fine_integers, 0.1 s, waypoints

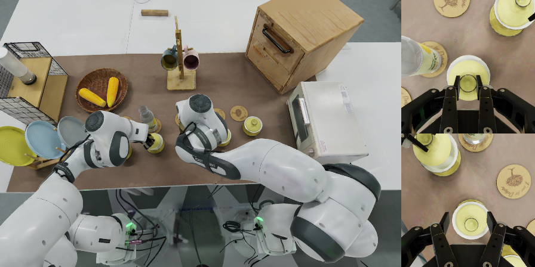R 379 35 121, 9 22 -97, 89 -46 -2, 66. L 376 187 112, 19 -28 -94, -84 -54 -1, 28. Camera 12 -26 1025, 38 -2 -92, -4 -100 0
37875,3507,12074,-25562,-15423,-2882,6606,37595,18725,11163,25890,-14218,4557,2836

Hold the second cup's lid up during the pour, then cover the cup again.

37307,1220,8950,-26120,-15531,-2461,6560,37759,18423,9804,25807,-14031,4606,0
